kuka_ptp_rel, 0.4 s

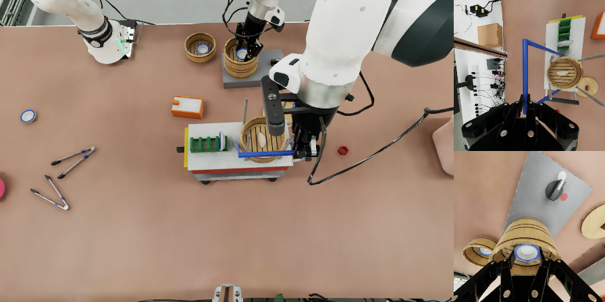R joints 54 40 38 -92 -36 103 -16, 106 72 120, 18 -30 -94, 86 51 0, 60. L joints -16 21 -21 -80 18 111 48, 633 176 400, 26 0 -97, -97 -4 -26, 13. Camera 829 27 933, -35 -2 -94, 0 100 -2

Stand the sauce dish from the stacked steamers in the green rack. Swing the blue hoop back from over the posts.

R: PTP_REL {A1 0.00, A2 0.00, A3 0.00, A4 0.00, A5 0.00, A6 0.10, A7 0.00}
R: GRIP(20.1)
L: PTP_REL {A1 -0.03, A2 3.00, A3 0.27, A4 2.86, A5 0.72, A6 0.14, A7 0.54}
L: GRIP(0.3)
